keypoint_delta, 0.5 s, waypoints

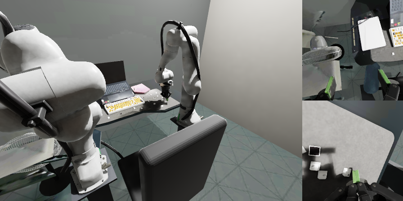R 171 650 1184, 23 96 -13, 84 -26 -48, 0. L -592 285 721, -26 87 41, 85 1 52, 87. Camera 689, 0 49 87, 100 0 0

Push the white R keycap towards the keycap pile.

R497516499498500499498500497
